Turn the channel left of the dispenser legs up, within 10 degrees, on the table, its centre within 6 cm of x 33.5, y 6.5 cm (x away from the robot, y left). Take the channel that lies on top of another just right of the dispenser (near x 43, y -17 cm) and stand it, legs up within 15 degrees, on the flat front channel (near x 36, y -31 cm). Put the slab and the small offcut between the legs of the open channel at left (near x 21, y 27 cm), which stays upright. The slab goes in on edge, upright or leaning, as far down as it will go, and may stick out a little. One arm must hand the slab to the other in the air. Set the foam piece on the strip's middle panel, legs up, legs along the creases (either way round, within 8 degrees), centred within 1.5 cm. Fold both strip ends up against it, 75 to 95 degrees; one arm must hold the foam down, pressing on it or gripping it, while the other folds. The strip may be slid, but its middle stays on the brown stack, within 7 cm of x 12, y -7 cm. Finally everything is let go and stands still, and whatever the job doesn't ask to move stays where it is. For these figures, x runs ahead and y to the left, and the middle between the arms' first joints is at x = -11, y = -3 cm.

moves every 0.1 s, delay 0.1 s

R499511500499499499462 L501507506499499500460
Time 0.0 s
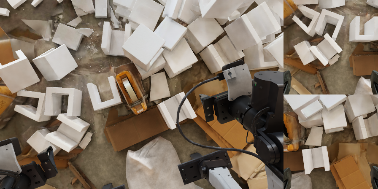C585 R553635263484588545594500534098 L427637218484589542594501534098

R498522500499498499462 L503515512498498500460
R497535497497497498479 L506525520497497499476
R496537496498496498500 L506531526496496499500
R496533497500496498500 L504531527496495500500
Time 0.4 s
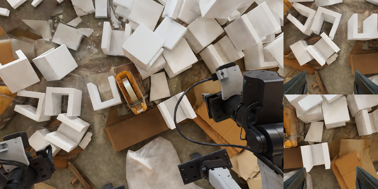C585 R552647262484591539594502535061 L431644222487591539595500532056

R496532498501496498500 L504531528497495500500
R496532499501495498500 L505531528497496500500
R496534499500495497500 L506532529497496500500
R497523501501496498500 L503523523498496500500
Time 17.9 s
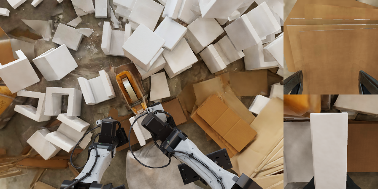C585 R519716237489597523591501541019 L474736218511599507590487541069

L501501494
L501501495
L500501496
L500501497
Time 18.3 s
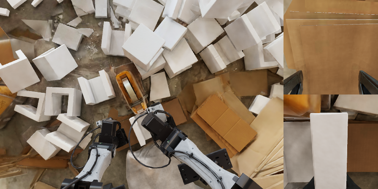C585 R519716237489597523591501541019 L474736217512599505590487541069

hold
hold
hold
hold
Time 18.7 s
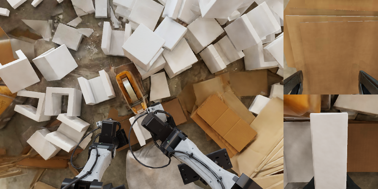C585 R519716237489597523591501541019 L474737216512599504590487542069

hold
R503504498 L500502500
R505508496500502500490 L500505500
R505508496 L500505500
R505509496 L499505501
R504508498 L500503503
R504509497 L500503504
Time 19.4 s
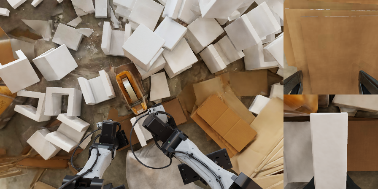C585 R520718236489597523591501540019 L474738214512599502590488542069

R504509497500502499490 L500504504
R503510498 L500504505
R502508499 L500504504
R502505499 L500505503
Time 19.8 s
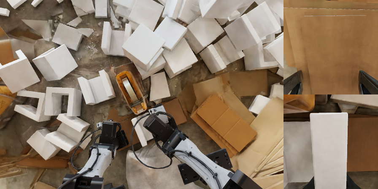C585 R521720236489597522592501540019 L474739214512599502590488542069

R502505499 L500506503
R502505499 L500506503
R502505499 L500506503
R502505499 L500506503
R502504499 L501506503
R502504499 L501506503
R502504499 L500506503
R502504499 L500506503
R502504499 L500506503
R502504499 L500506503
R502504499 L500506503
R502504499 L500506503
R502504499 L500506503
R502504499 L500506503
R502504499 L504504506
R502504499 L508502510
R502504499 L510502511
R502504499 L512502513
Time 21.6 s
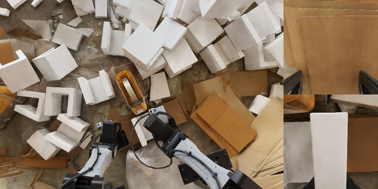C585 R521720236489597522592501539019 L474739215510599501590490542069

R502504499 L512501513503501499500
R502504499 L512500513503500498500
R502504499 L512499512503501497500
R502504499 L511498512503500497500
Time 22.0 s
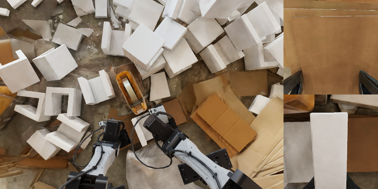C585 R521720236489597522592501539019 L476739215509600501590491542069

R502504499 L508497511503501497500
R502504499 L508496510503501497500
R502504499 L507493510503501497500
R502504499 L506489510503501497500
R502504499 L506484510504501497500
R502504499 L506479510504502497500
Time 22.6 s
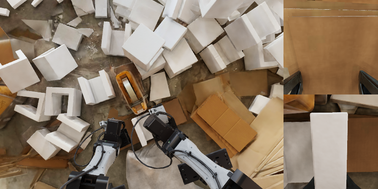C585 R521720236489597522592501539019 L476739215509600500590491542069

R502504499 L500479509505502497500
R502504499 L495483507505502497500
R502504499 L493493506504501497500
R502504498 L492503505504501499500
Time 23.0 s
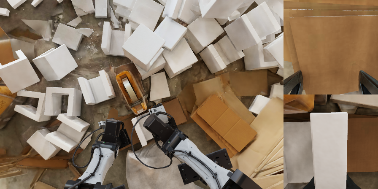C585 R521720236489597522592501539019 L475735216511599502590489542069

R502504499 L498507506503501499500
R502504499 L505510508
R502504499 L512503510503502499500
R502504498 L517496513503502498500
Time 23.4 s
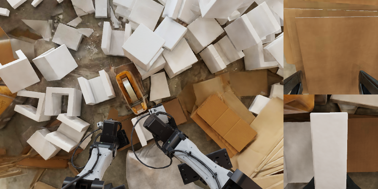C585 R521720236489597522592501539019 L475738215512599501590489542069

R502504498 L517483515507502491500
R502504499 L513474515510502483500
R502504499 L513466515513502476491
R502504498 L515461515515502473491
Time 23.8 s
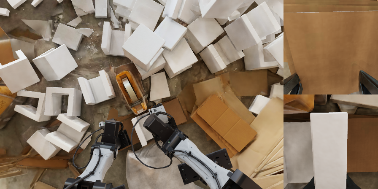C585 R521720236489597522592501539019 L477734215519598504589481542066

R502504498 L516462514515504472494
R502504498 L517461514516505472500
R502504498 L518461515517504471492
R502504498 L519460515517504472493
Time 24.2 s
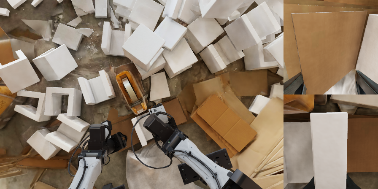C585 R521720236489597523592501539019 L478725216542590514580457542057

R502504498 L519460515517503474500
R502504498 L519460516516502476500
R502504498 L523461519515501480493
R502504499 L525463521513501483493
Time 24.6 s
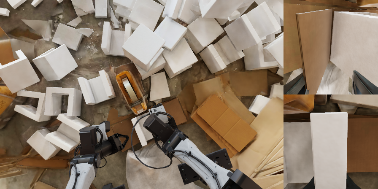C585 R521720236489597523592501539019 L483717218560577523567436537051

R502504498 L527469523511500489495
R502504498 L529474523509500493500
R502504498 L528479523508500496500
R502504498 L525482524507499499500
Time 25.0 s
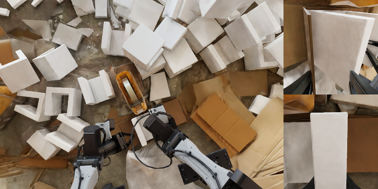C585 R521720236489597523592501539019 L491712221566571524563430534046

R502504498 L523483526507499500500
R502504498 L521485527508500502500
R502504498 L513487525508499502500
R502504498 L506490520508498501500
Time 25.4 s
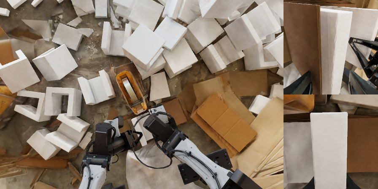C585 R521720236489597523592501539019 L499710224566571523564430532046

R502504498 L500492517507498501500
R502504498 L500492515506498501500
R502504498 L494497509507499501500
R502504498 L489501503507500500500
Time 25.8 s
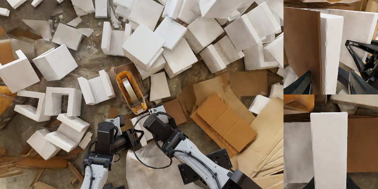C585 R521720236490597523592501539019 L499710225566571525563430533046

R502504498 L487505499507501500500
R502504498 L486507495505501500500
R502504498 L492507498506502500500
R502504498 L495507500506503499500
